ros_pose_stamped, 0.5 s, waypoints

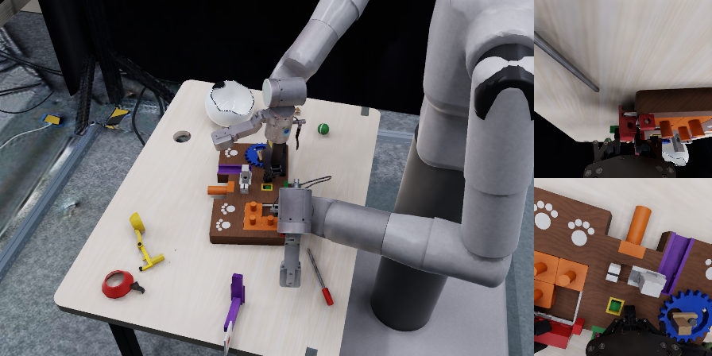R 382 -25 38, 13 7 -99, 49 -87 0, 0. L 296 75 48, 11 -62 -78, 98 18 -1, 21. Camera 167 853 984, 17 -67 -72, -97 -24 0
right_pose: {position: {x: 0.3815, y: -0.0251, z: 0.0381}, orientation: {x: -0.964, y: -0.254, z: -0.073, w: 0.018}}
right_gripper: {position: 0.0000}
left_pose: {position: {x: 0.2956, y: 0.0754, z: 0.0483}, orientation: {x: 0.602, y: 0.725, z: -0.217, w: 0.253}}
left_gripper: {position: 0.0210}

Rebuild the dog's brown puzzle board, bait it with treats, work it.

right_pose: {position: {x: 0.3790, y: -0.0268, z: 0.0361}, orientation: {x: -0.964, y: -0.255, z: -0.069, w: 0.019}}
left_pose: {position: {x: 0.3030, y: 0.0779, z: 0.0474}, orientation: {x: 0.590, y: 0.736, z: -0.210, w: 0.259}}
left_gripper: {position: 0.0154}
